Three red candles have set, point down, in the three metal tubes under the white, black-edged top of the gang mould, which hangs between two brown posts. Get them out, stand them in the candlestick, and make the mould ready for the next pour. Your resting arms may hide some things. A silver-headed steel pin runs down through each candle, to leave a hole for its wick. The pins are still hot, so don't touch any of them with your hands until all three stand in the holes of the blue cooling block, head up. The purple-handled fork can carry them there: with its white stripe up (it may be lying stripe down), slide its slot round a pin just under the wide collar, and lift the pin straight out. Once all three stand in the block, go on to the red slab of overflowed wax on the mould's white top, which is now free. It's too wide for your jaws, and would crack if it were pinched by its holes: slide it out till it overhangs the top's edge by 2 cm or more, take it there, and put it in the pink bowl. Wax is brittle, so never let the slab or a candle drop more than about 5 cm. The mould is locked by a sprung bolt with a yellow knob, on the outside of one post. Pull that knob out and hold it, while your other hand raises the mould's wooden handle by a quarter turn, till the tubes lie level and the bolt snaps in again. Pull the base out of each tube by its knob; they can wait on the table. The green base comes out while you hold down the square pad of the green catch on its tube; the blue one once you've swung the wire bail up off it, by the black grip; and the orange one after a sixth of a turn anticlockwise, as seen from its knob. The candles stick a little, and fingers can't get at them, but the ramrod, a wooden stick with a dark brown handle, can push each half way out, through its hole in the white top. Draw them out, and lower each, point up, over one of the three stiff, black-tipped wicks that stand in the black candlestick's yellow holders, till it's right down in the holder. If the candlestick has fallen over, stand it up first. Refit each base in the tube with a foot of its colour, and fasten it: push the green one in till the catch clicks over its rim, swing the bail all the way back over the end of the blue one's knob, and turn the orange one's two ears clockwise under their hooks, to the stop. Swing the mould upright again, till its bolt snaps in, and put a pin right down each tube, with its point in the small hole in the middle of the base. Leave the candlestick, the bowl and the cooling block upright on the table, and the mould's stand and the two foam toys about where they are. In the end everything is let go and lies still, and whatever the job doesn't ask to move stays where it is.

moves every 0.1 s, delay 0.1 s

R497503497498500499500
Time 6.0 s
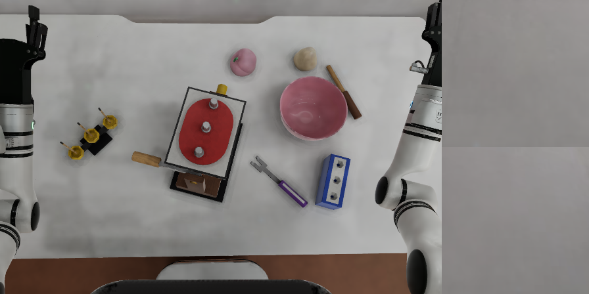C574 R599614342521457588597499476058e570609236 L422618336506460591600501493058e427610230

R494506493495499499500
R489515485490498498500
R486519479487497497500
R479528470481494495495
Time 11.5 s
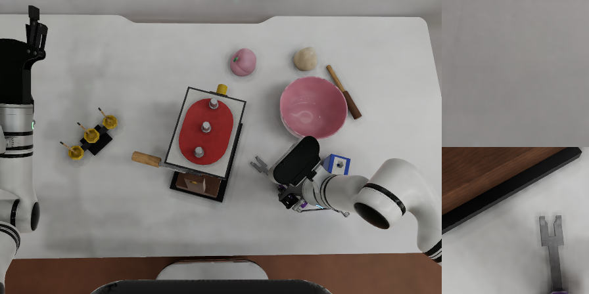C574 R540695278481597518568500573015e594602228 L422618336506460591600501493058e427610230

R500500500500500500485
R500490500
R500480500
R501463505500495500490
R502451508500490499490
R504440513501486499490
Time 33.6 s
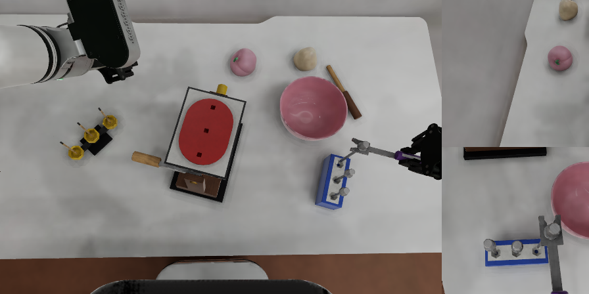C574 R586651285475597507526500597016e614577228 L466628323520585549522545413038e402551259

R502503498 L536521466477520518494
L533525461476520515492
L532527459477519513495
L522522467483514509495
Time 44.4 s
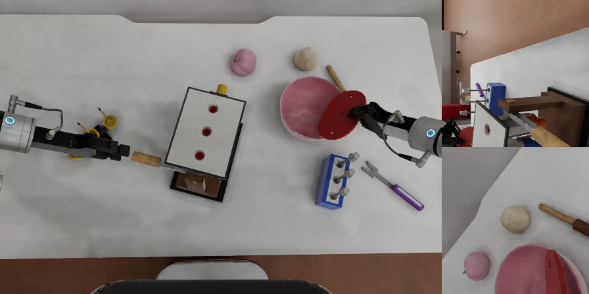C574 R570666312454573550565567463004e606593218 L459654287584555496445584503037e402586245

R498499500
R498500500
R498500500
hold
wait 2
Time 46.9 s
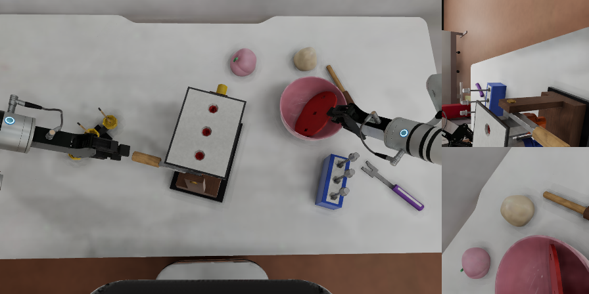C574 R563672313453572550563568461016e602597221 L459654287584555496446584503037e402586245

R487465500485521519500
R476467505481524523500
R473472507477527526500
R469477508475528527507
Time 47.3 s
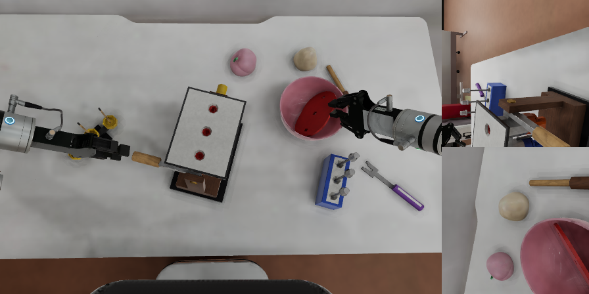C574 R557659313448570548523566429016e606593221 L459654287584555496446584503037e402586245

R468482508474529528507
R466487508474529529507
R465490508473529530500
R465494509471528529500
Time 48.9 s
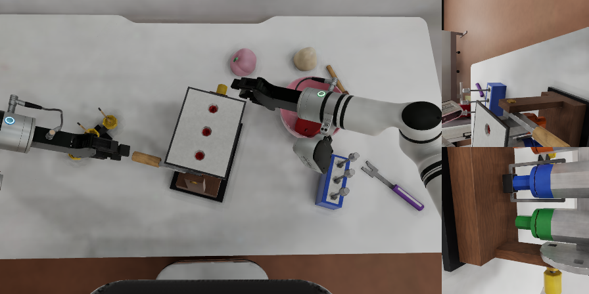C574 R512663324423549541451414513032e581604240 L459654287584555496446584503037e402586245

hold
hold
hold
R494503501
R489506502
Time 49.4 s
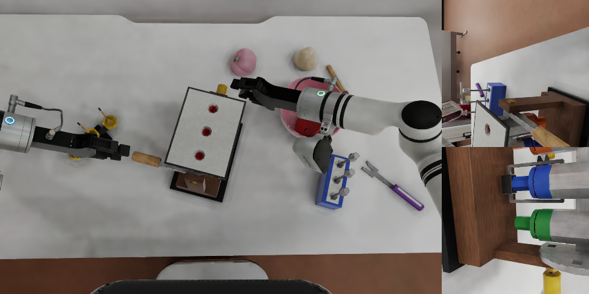C574 R512663324423549541451414513032e580604241 L459654287584555496446584503037e402586245

R481510503
R478512504
R480510503
R485507503
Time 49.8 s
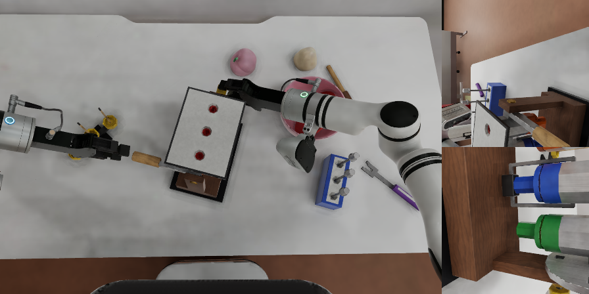C574 R505667325423549541451414513032e575604243 L459654287584555496446584503037e402586245

R492504502500501500468
R497501500500501500468
R500500500500500500480
R499500500500500501480
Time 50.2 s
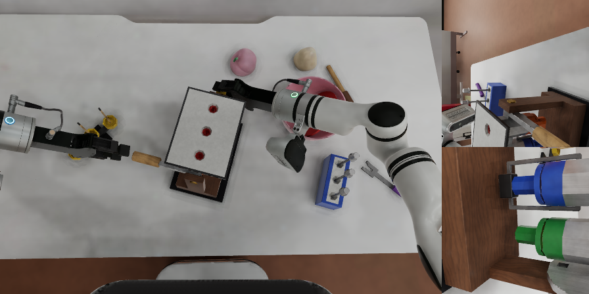C574 R502669326424549542451414513021e573604244 L459654287584555496446584503037e402586245

R499500499500500501480
hold
R500500503 L505503500
R501500506 L510506499
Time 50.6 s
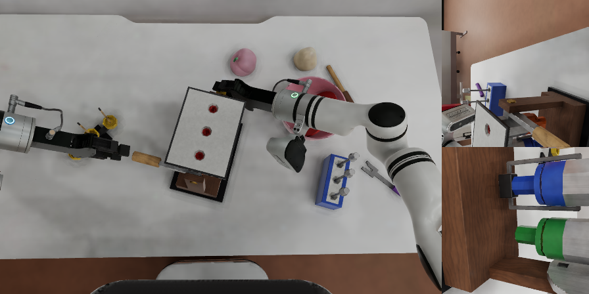C574 R502669326423549542452413513021e572604244 L459654287584555496446584503037e402586245

R502500508 L515510499
R503500508 L518512498
R502500505 L517511498
R502500503 L513509498
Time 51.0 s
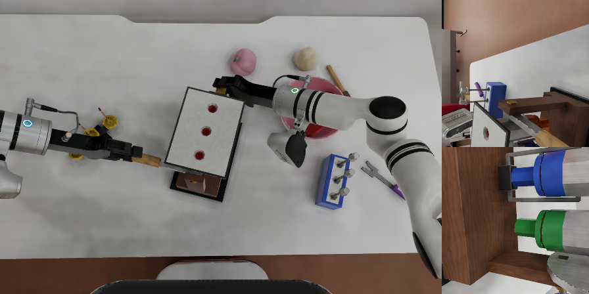C574 R502669328423549541452413512021e571603248 L464657287584554496446584503037e403589244

R502500502 L508497498500500502500
R502500502 L504487498500500505500
R502500502 L505474498502502509500
R502500502 L508468497502502512500
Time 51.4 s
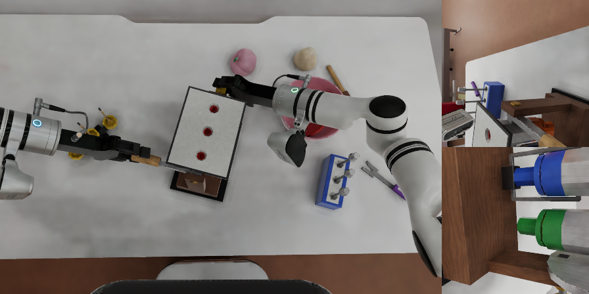C574 R502669328423549541452413513021e571602248 L467655287580559497441580501037e400588241

R502500502 L515464495503502514500
R502500502 L519465494503502515500
R502500502 L525468492503504515500
R501500501 L528472492503503515500
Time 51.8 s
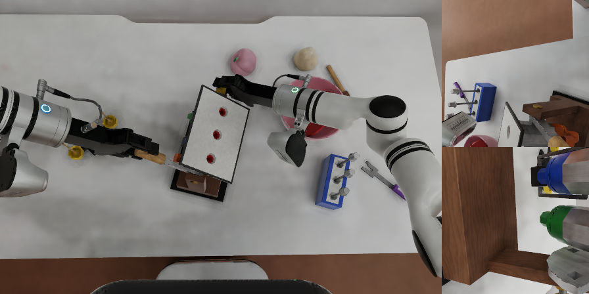C574 R502669328423549541452413513021e570602248 L472644285569573497427569500038e394580240

L533476492504503515500
L536480492504504516500
L537485492503505515500
Re505498502 L538490491503504514500
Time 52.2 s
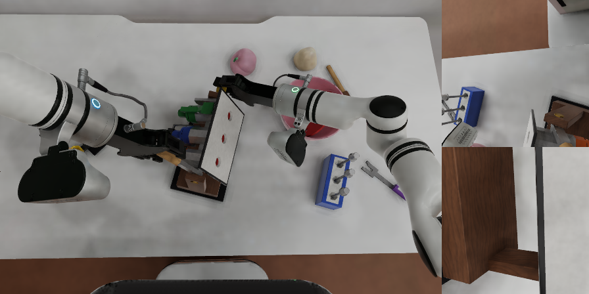C574 R503669329423549542452413513021e571602248 L485634282547588498412547501038e401567256

Re505497502 L531494493503503511500
L524496494502504507500
L513499497501503503500
L506499498
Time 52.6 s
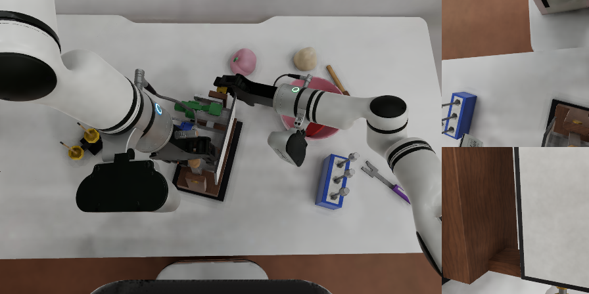C574 R503669329423549542452413513021e572602249 L494633279534594499406534504038e415561267

R500500500500500500516 L503500499
R500500500500500500516 L503500500
R500500500500500500513 L503500500
R499501497 L503499499
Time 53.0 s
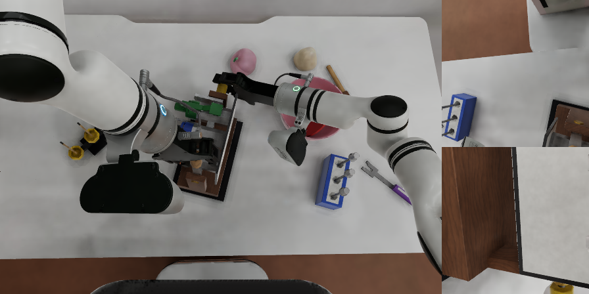C574 R503669329424548542452413513034e572602249 L495633279534594498406534505038e416561268

R499500498 L502499500
hold
hold
hold
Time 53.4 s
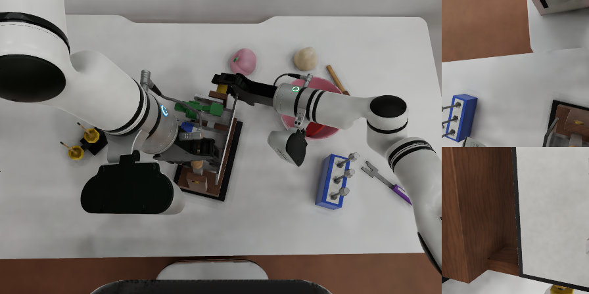C574 R503669329423549542452413513035e573602248 L495633279534594498406534505038e416560268

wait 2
R508495496 L495494502
R516490491 L490489504
R520482492499499496500 L487483505
R518474494498499493500 L484482504500498500500
R508468499499498489493 L480491513504496494500
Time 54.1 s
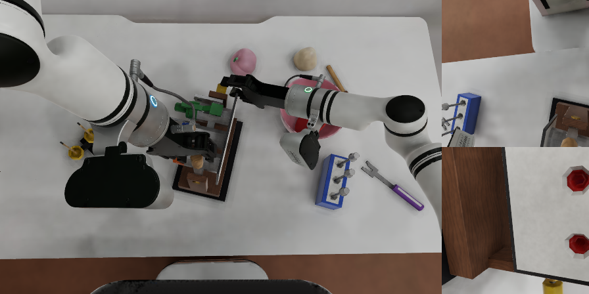C574 R507665326424551540452414516035e580602245 L494628280536593498407536506038e415558267

R501470500497497486493 L473502522506494488500
R491467503496494483488 L465517530508491482494
R488466504495494480492 L462526534509489476494
R481463502492493475486 L463535526507489476493
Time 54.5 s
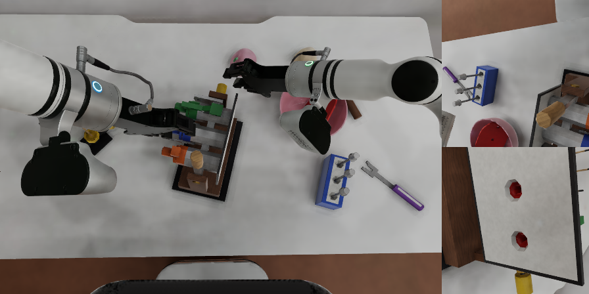C574 R508652325435569532435428523025e588586254 L486627291556582512417556507035e398567252

R477460500490491471489 L468538519504489478500
R479467493491491474489 L477538511503491479500
R483479483491493478494 L481538507503492480500
R494500468491495482495 L486539502502494480500
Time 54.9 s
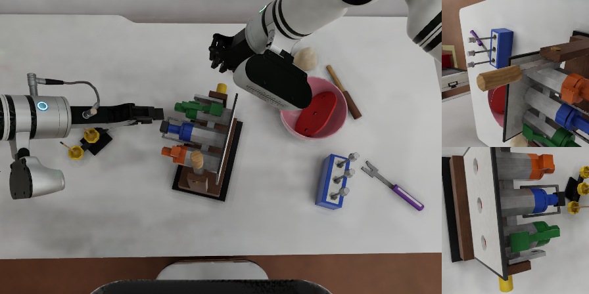C574 R501640323463592515412460524008e571564272 L474640300576559527437577509031e393587229

R498509461493496486500 L488540499501495480500
R505516466495497491496 L494533496500496484495
R504513476498498495500 L498526494499497488495
R504508488 L501512496500499493500
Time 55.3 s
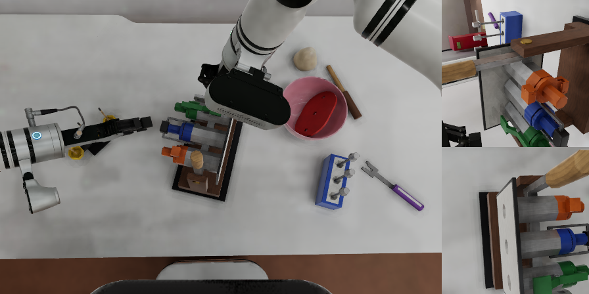C574 R501643310479598505405478524000e562560274 L469654301585539535455589511028e403600224

R501503496 L502503497499500497500
L502498497
L501499497
L501499497
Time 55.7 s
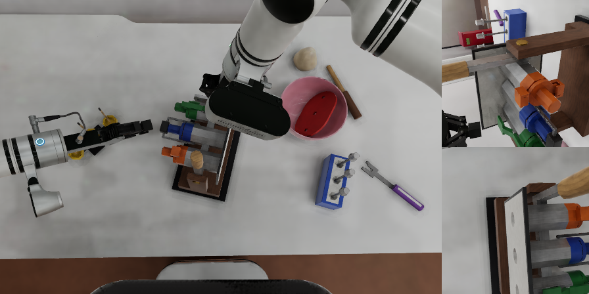C574 R502644307480598505405480523000e562561274 L469656301586536536458590510026e406602225

L501499497
L501499498
hold
hold
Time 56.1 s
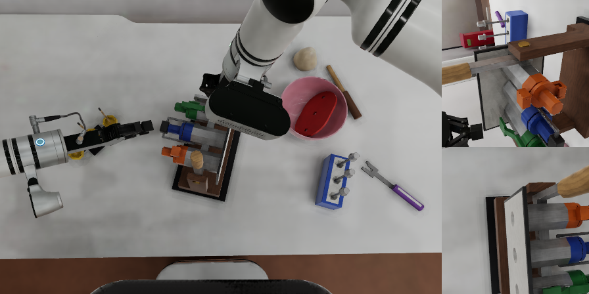C574 R502644308480598505405479523000e562561274 L469656300587535535459591510026e406602225

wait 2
L504503501
L509505503
L514506505
L517506506
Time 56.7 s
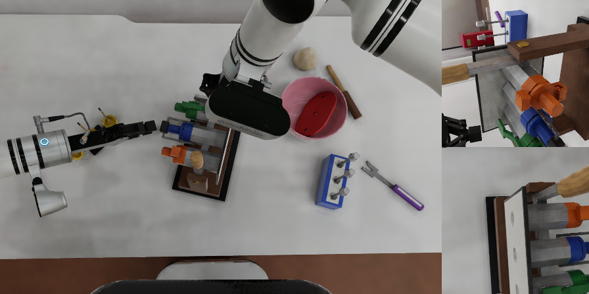C574 R502644308480598505405479523000e562561274 L471657301587536535459591510026e407602226

L515506505
L513504505
L508498503500501504500
L504492501500503508500
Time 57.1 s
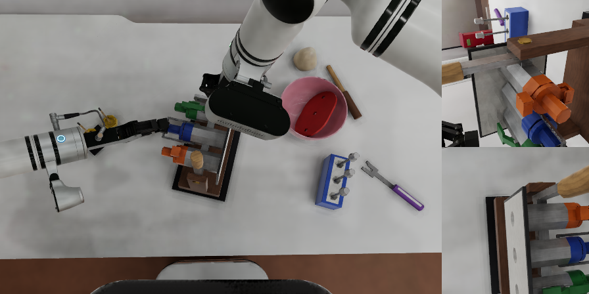C574 R502644308480598505405479523000e562561274 L477659303586536535458590510026e409603228

L502483499502505515500
L504479499502507521500
L510474498503509524500
L514474497503510525500
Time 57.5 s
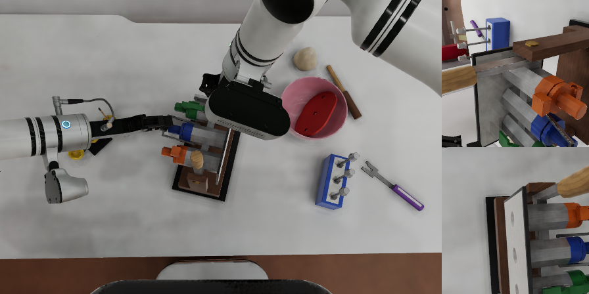C574 R502644308480598505405479523000e562561274 L478654302578556529439579510026e402596229

L519475496503510526500
L522478496502510527500
L525482496502510525500
L525486496501509523500
